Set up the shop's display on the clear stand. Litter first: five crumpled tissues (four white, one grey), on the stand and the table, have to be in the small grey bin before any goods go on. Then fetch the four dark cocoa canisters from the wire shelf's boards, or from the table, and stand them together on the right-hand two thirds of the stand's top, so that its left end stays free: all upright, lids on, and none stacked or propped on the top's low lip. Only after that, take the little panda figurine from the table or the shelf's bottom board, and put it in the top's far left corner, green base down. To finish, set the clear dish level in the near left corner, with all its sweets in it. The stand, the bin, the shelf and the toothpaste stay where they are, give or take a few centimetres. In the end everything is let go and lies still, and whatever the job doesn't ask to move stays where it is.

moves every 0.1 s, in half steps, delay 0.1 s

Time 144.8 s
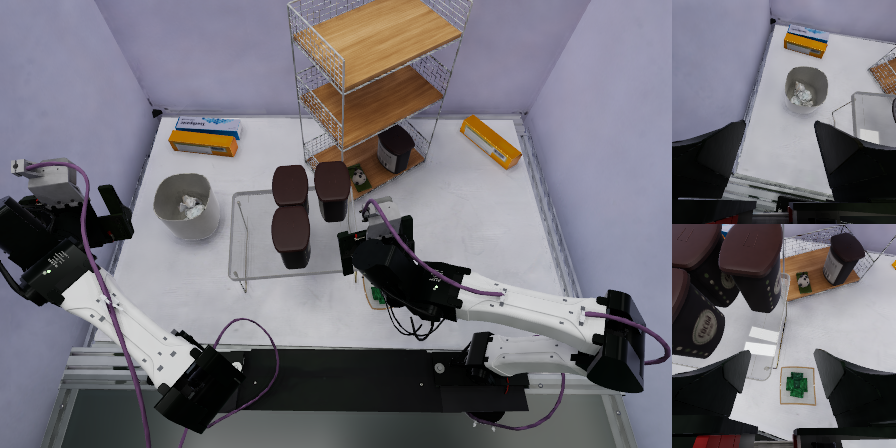C561 R508682346474541588596501528091 L384655346484542589599500517089

R516494556510482510500
R513496560512480511500
R530502574514482511500
R520496560513484510500
R510492557517480510500
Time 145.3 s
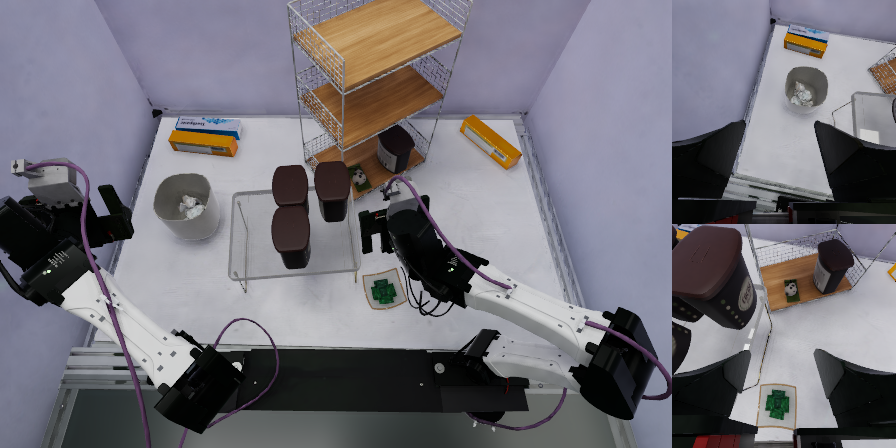C561 R519686361472539587595502530091 L384655346484542589599500517089

R504494562519476511500
R516506579519478511500
R512510564516482509500
R503512560518478509500
R499508559521476508500
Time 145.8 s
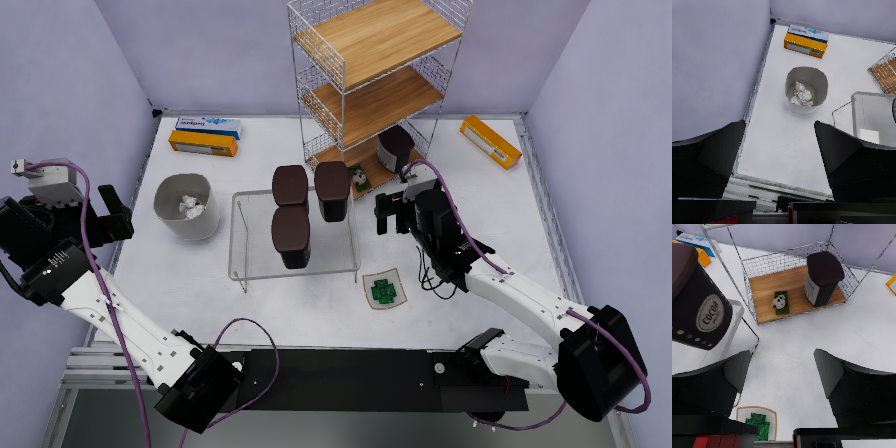C561 R525689372467535588594504534091 L384655346484542589599500517089

R510514574523476509500
R508510560521482508500
R506508556523478509500
R504504558527476510500
R516510572529476511500
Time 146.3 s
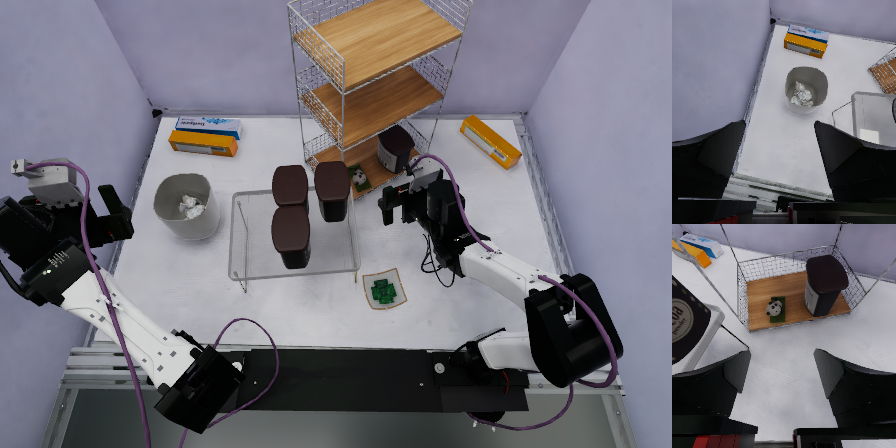C561 R528696384458531586591505542091 L384655346484542589599500517089

R514508555524480508500
R512504551527478507500
R511494553531476508500
R522500568534476511500
R518494556530480507500
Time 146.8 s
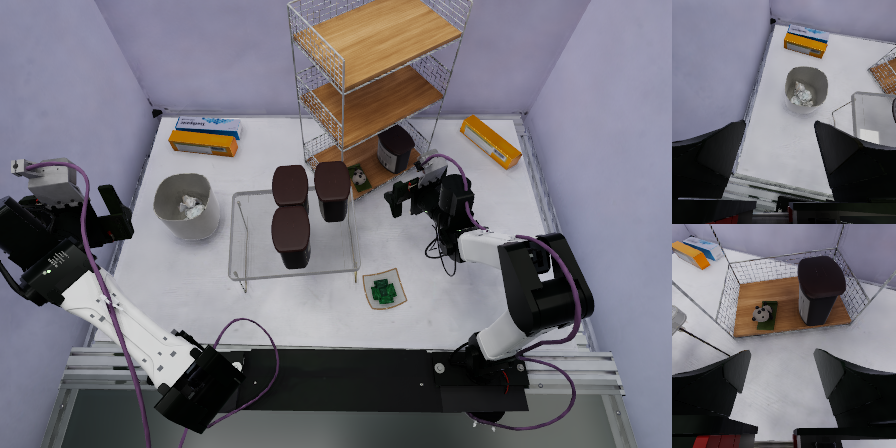C561 R532704394452526584587507548091 L384655346484542589599500517089

R516484556534478508500
R516476556538476509500
R524486565540476510500
R525494551532480507500
R520490537531480505500
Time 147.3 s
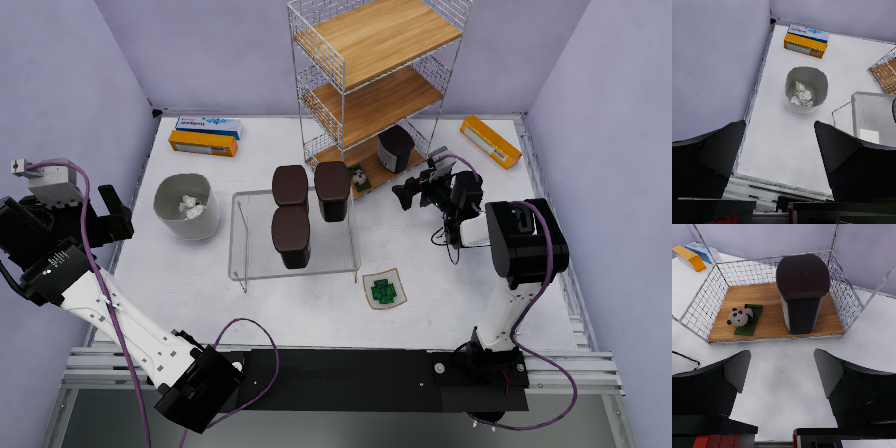C561 R540713406444517581583507555091 L384655346484542589599500517089

R511476528531480505500
R511476528531482505500
R515488524525486503500
R514490518520488503500
R510486513519490501500
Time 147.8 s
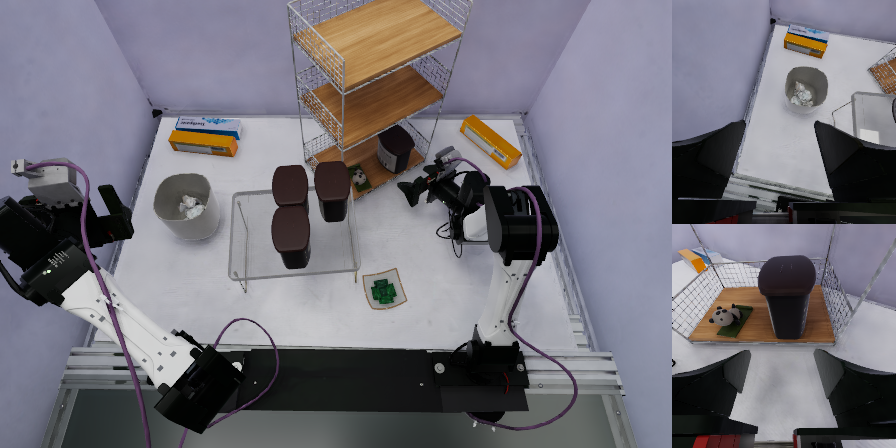C561 R543717413438509578579505562091 L384655346484542589599500517089

R510484513518490503500
R510486510516492502500
R513490510515492504500
R514492508512492504500
R511490506512494504500
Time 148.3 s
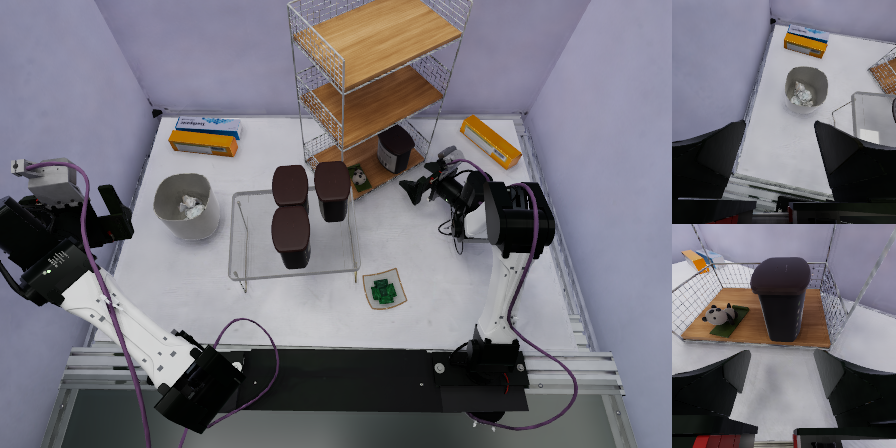C561 R544718415436505576576502564091 L384655346484542589599500517089

R509488502510496503500
R504484498510496503500
R502482497508496503500
R504484498508496503500
R504486498506496502500
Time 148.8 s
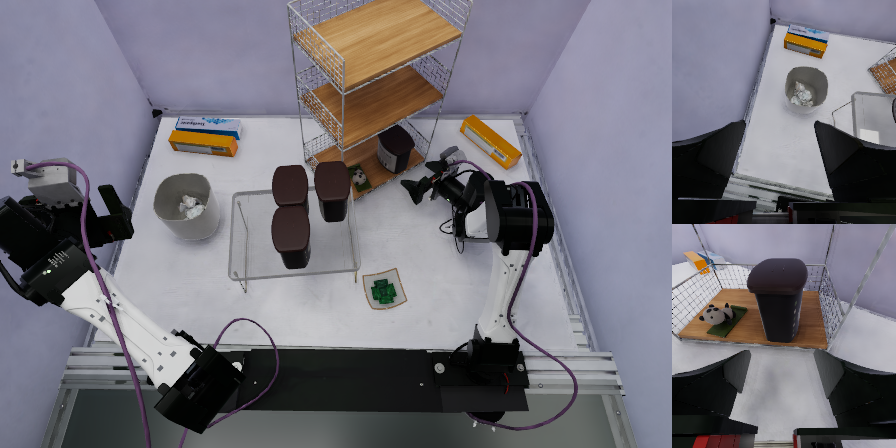C561 R545718416435503576576501565091 L384655346484542589599500517089

R504488498506498502500
R503492500
hold
hold
R500504500
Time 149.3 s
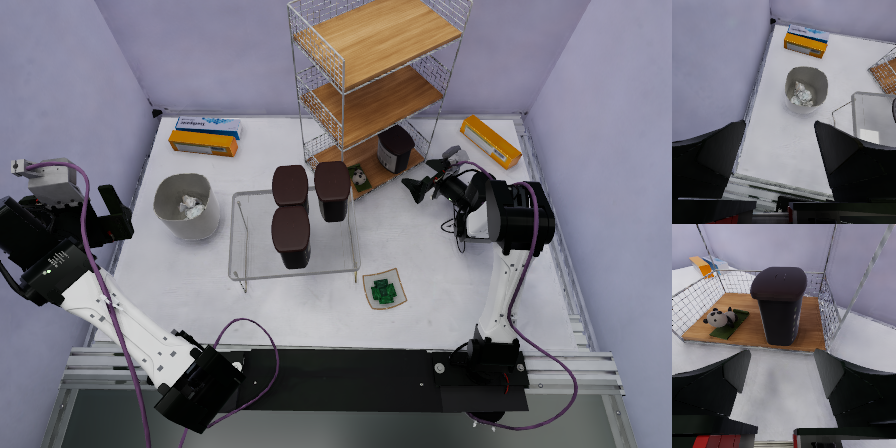C561 R546716416434499575575500566091 L384655346484542589599500517089

R500504500
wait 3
R489502514
R477502531498498499500
R457502551
R444506558
R446512550493498500500
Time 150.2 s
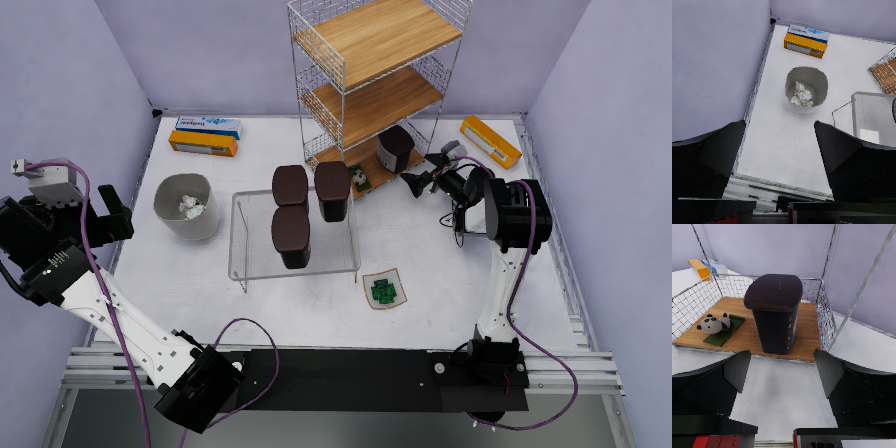C561 R545714420433498574574498567091 L384655346484542589599500517089

R453518543490502500500
R467518538490504500500
R474516538492506501500
R477514531493506500500
R479514525493506500500
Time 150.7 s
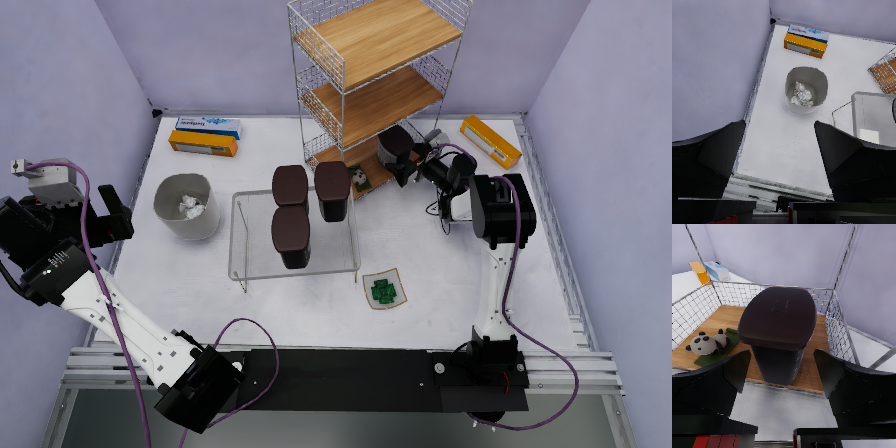C561 R535714429431497572572498569091 L384655346484542589599500517089

R482512521493506500500
R483510520493504500500
R483510520493504500500
R485510514493504500500
R485512514493504500500
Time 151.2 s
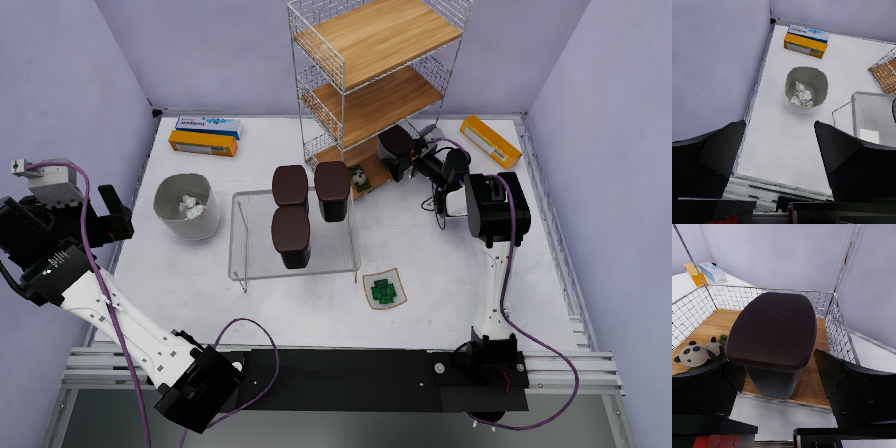C561 R532714432431498573573498569091 L384655346484542589599500517089

R485510514494504501500
R486510512496502499500
R490510507
R492510504494502498500
R493508502496502499500
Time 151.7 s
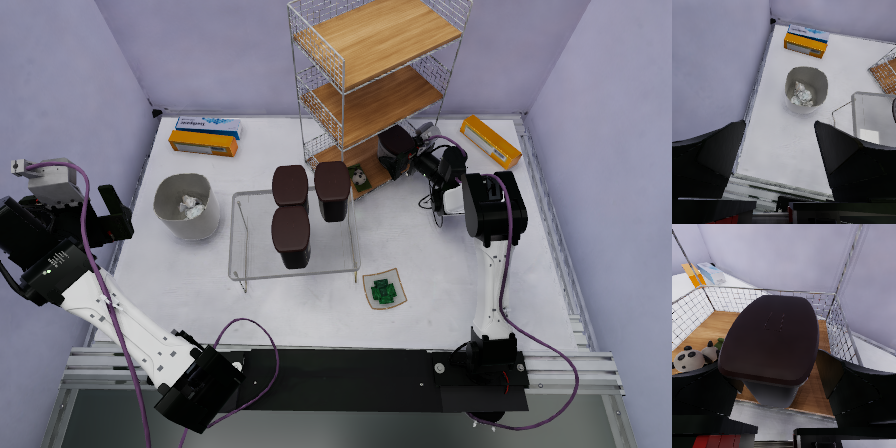C561 R531715434432498573573499568091 L384655346484542589599500517089

R493508502
R493506502
R495506504
R496506502
R499504502
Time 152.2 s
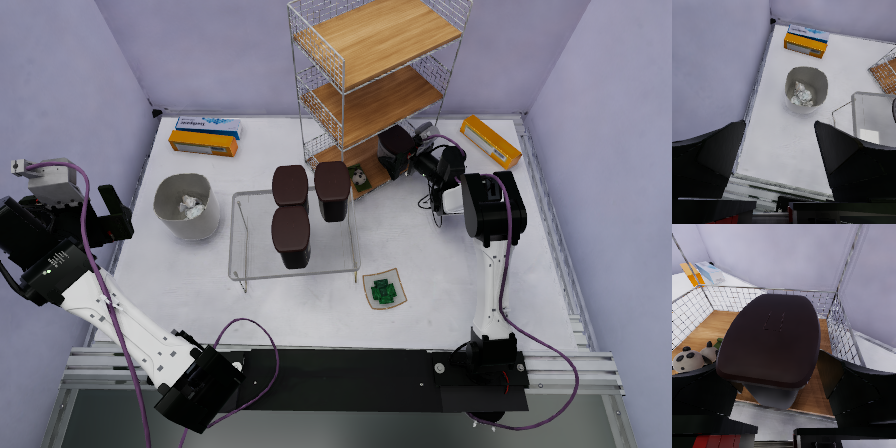C561 R530715434432499573573500568091 L384655346484542589599500517089

hold
hold
hold
hold
hold
R500498500500500500460
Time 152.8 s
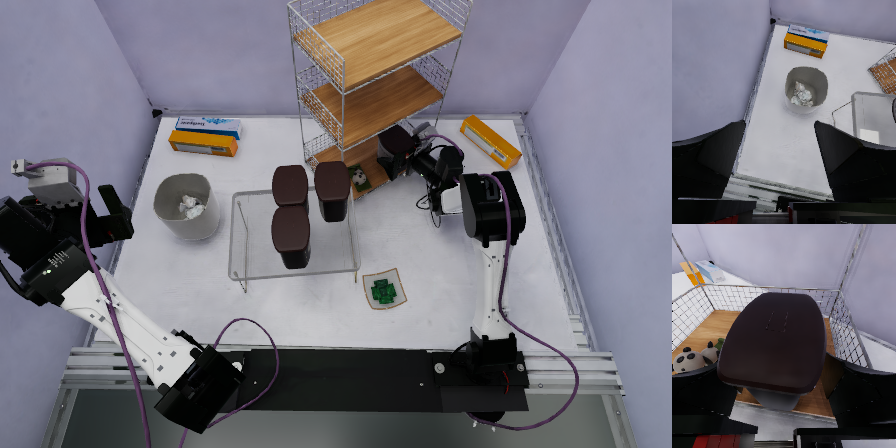C561 R529716434432500573573500568091 L384655346484542589599500517089

R500498500500500500460
R500498500500500500460
R500498500500500500460
R500498500500500500460
R500498500500500500460
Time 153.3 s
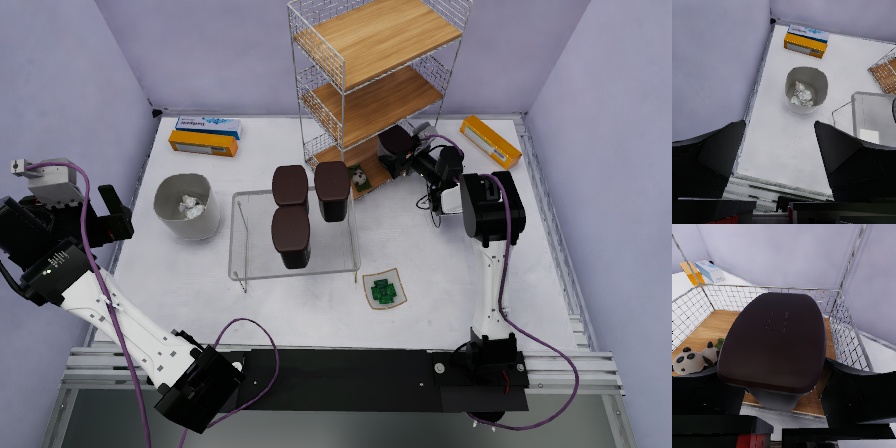C561 R529716434432500573573500568074 L384655346484542589599500517089

R500490500
R500482500
R501472498
R501460498
R502452497
R505442494
R517438480
R529436467
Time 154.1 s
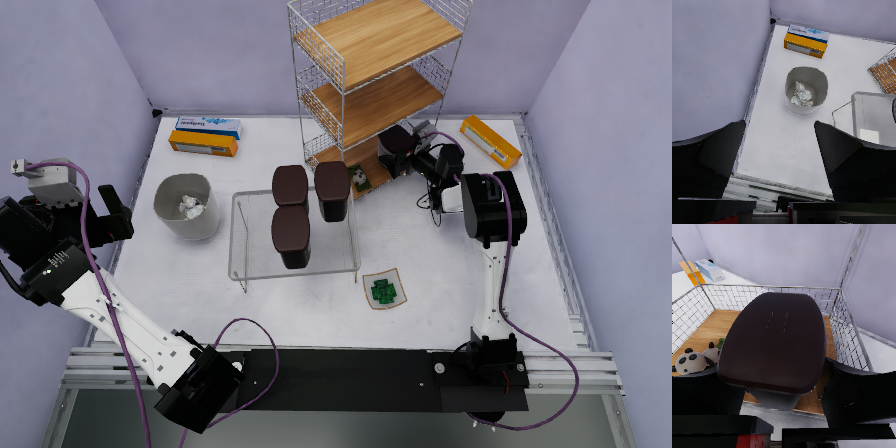C561 R529716434432503573573502568074 L384655346484542589599500517089

R548438446509500502490
R565440436512500501490
R556440444514498501490
R554440443517496500490
R551442438519494501490
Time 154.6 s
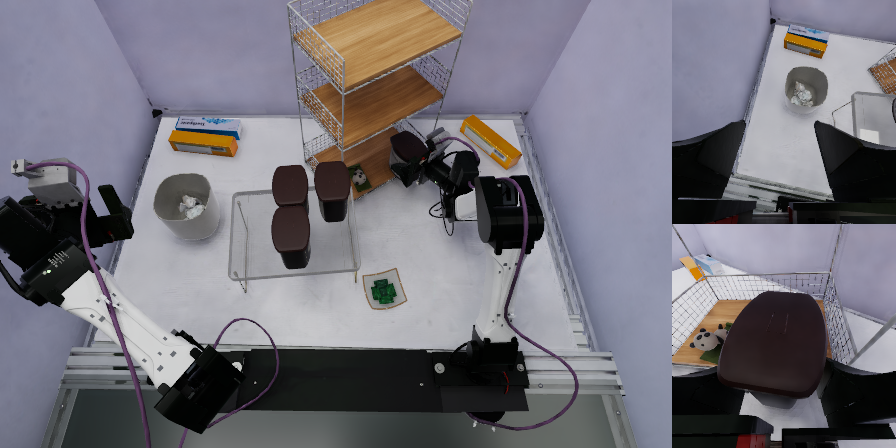C561 R539716425435507575576506565074 L384655346484542589599500517089

R536440445520494500490
R523432442520496500490
R508424442518500499490
R485410429518504499490
R474392428524508498490
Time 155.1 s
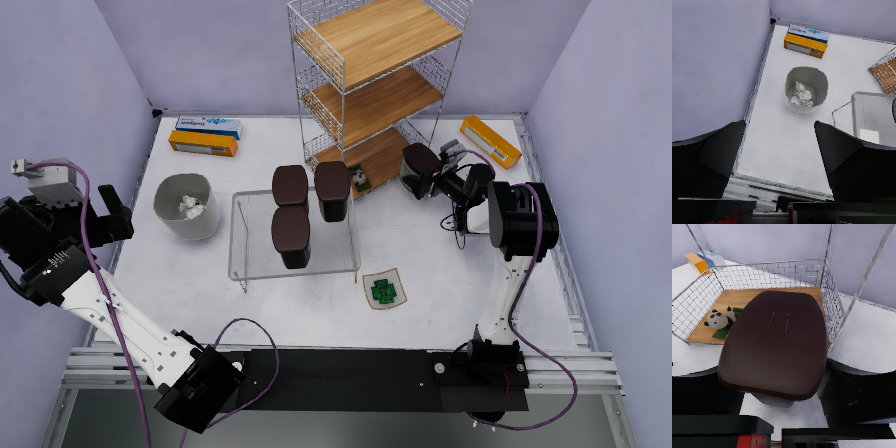C561 R545716414435509576576509564074 L384655346484542589599500517089

R467384441527510497490
R460384443527514497490
R461394441523516499490
R465404437520520500490
R468404436520522500490
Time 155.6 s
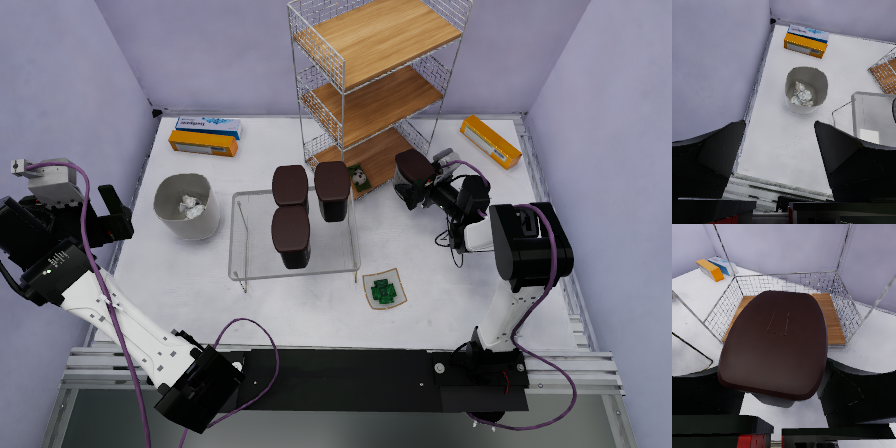C561 R537705401439508579579506561074 L384655346484542589599500517089

R469406437520524503490
R472408437520524503490
R476412435519526504490
R480416433519526504490
R481418431518526506490
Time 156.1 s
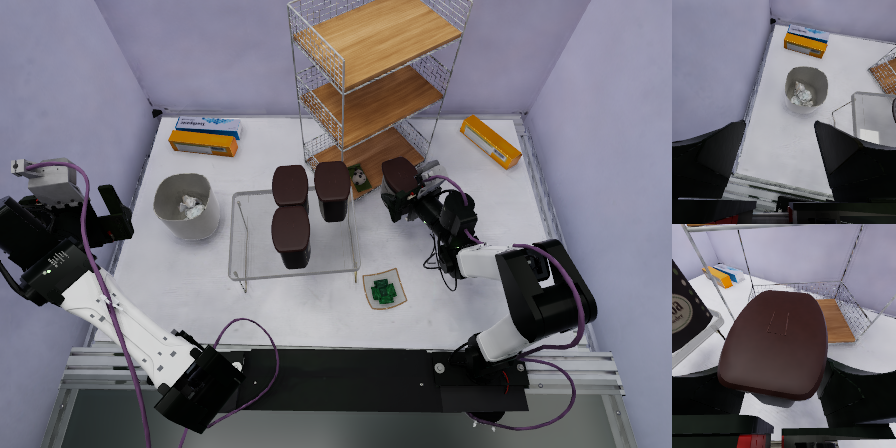C561 R527696387446507584584502554074 L384655346484542589599500517089

R495432456517522508490
R499436454515524506490
R497438450514524508490
R493438435514524508490
R486426425517522510490
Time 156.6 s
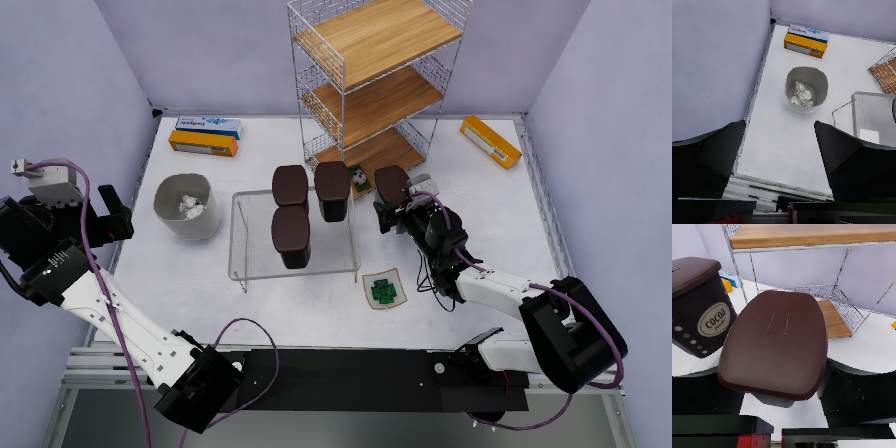C561 R522689376454506589589500546074 L384655346484542589599500517089

R489426427517524510490
R500436436513526510490
R502448437511526508490
R499452437510526507490
R499454444510524507490
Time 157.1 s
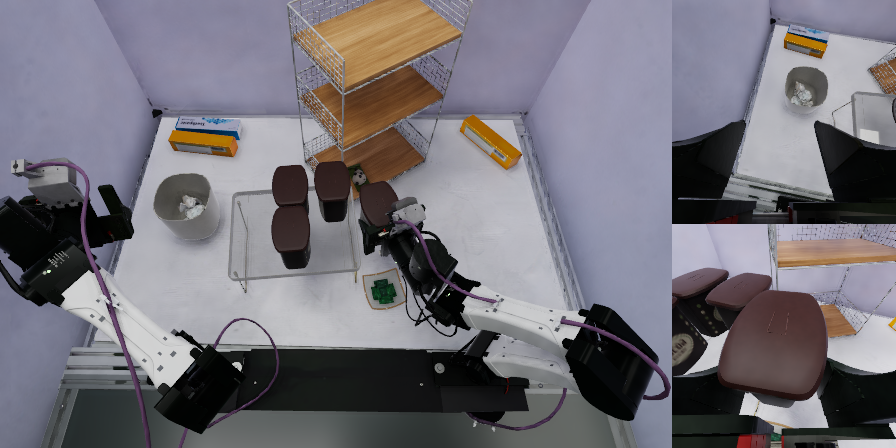C561 R513681360458502591591498542074 L384655346484542589599500517089

R485454446507524508490
R474450451506524512490
R467444458506526515490
R449450467504526515490
R447460478504526515490
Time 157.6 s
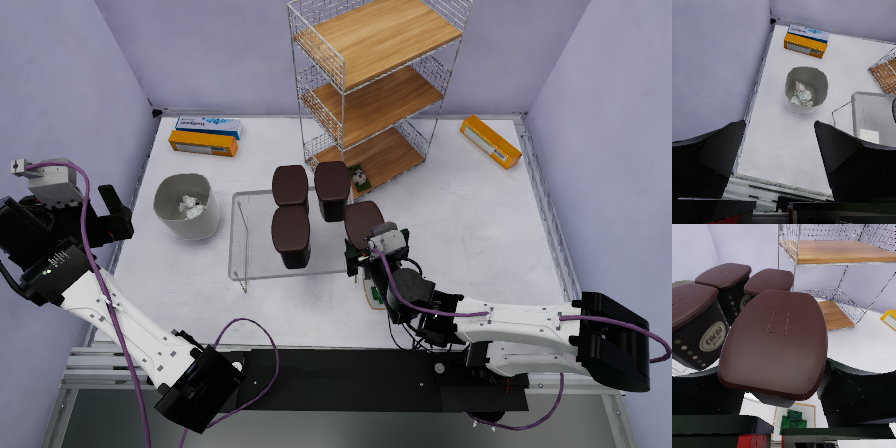C561 R505680347463503593593494537074 L384655346484542589599500517089

R460460490504524518490
R466466505502520521490
R474468515503516522490
R476468519502514524490
R482478521502510524490
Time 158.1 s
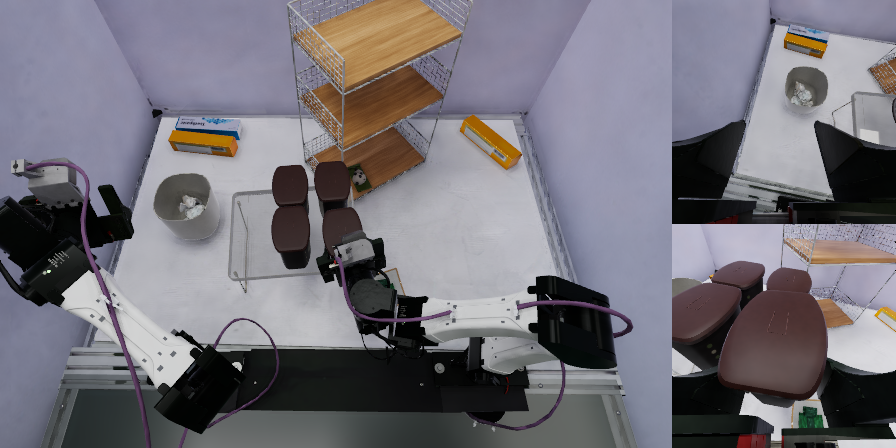C561 R495681345471504596595490529074 L384655346484542589599500517089

R492480524502508524490
R498478526504506525490
R497476525504506525490
R493480522503502522490
R491482518503500522490
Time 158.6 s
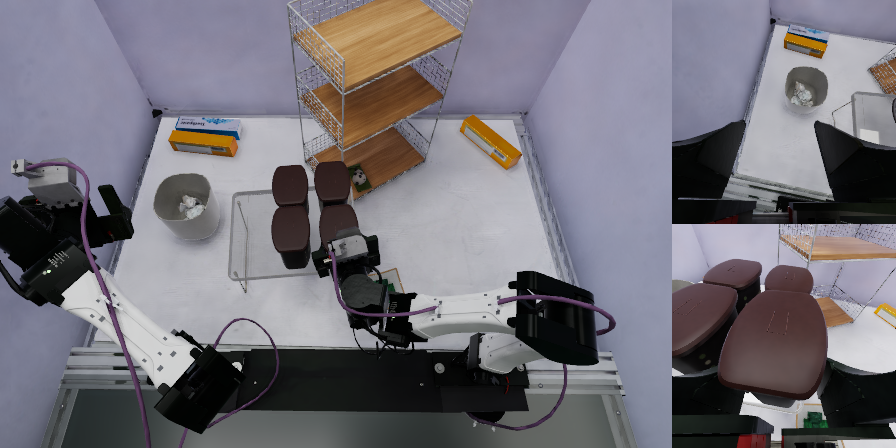C561 R494683348475504597596491525074 L384655346484542589599500517089

R489480519503500522490
R490478517503498522490
R489476512505498521490
R491472508505498521490
R491470506505498521490
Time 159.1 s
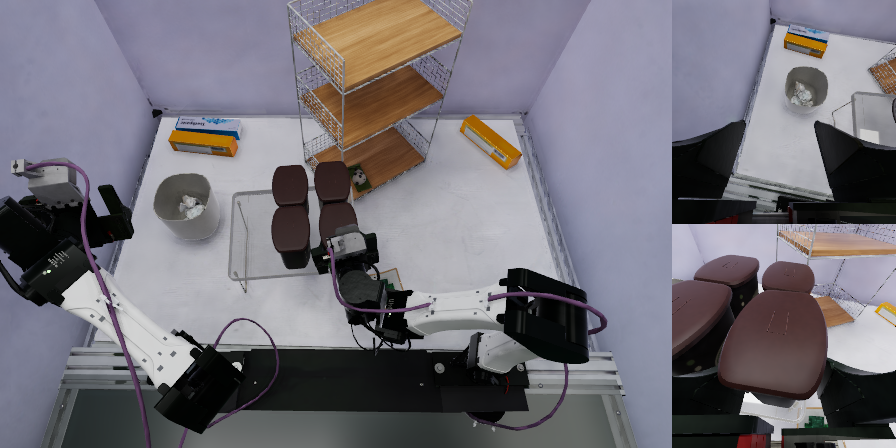C561 R494685350476504597597491524074 L384655346484542589599500517089

R494472505505498521490
R494472505503498520490
R495474504504498518490
R496480502502500514490
R497484500502500511490
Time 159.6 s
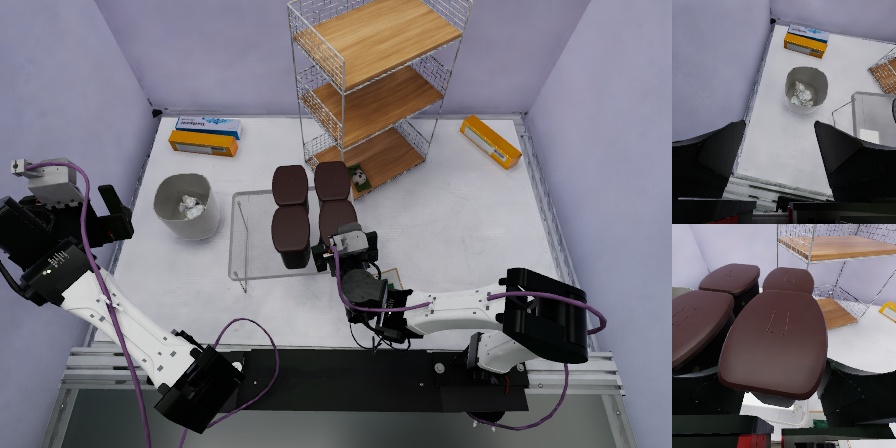C561 R493683351476502597597496524074 L384655346484542589599500517089

R500490500502500507490
R500492500
R500496500
hold
hold
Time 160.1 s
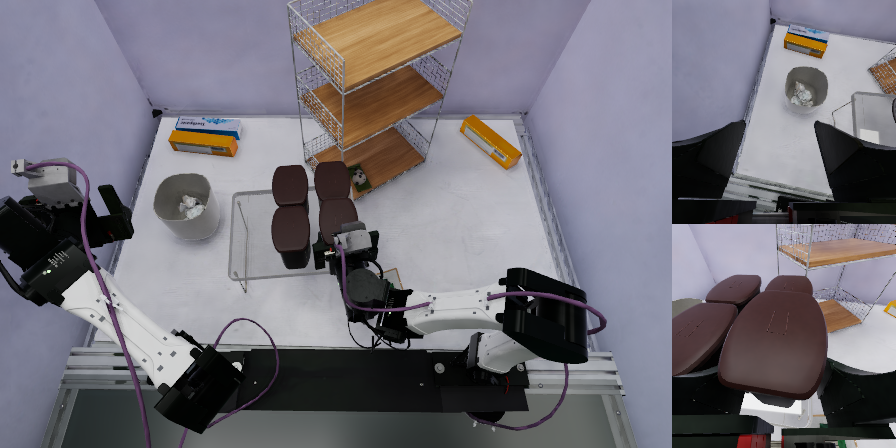C561 R493681351476499597597501524074 L384655346484542589599500517089

R503504500
R503504500
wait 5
R503514500494498495490
R503522500489496492490
R500522500489496492490
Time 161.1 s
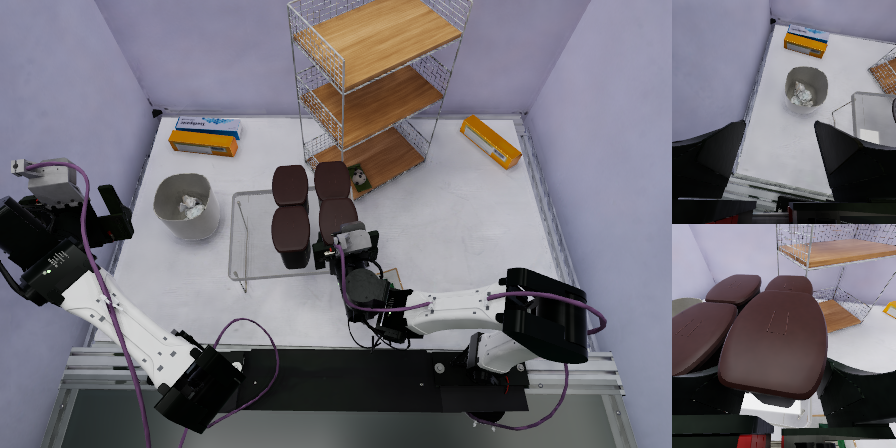C561 R493681351476500597597500524074 L384655346484542589599500517089

R500522500491498496490
R498518499494498501490
R497516498
R497518500
R498524499
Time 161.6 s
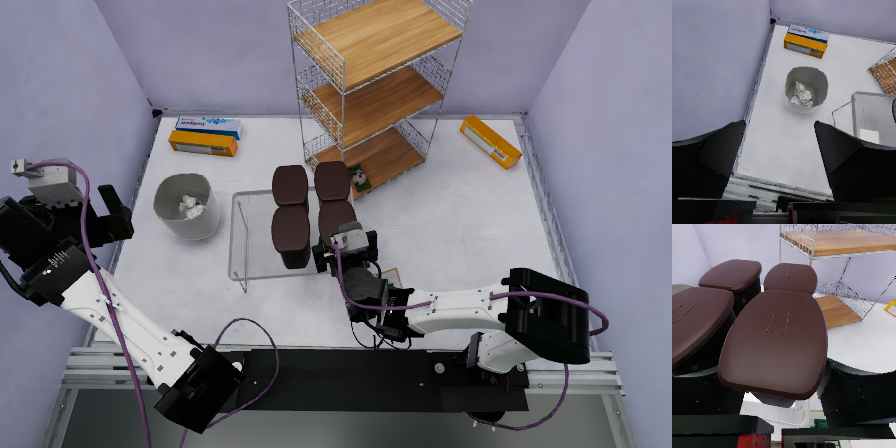C561 R493684351474505596596496527074 L384655346484542589599500517089

R498524499
R497524500
R497522500
R497520500
R497520500
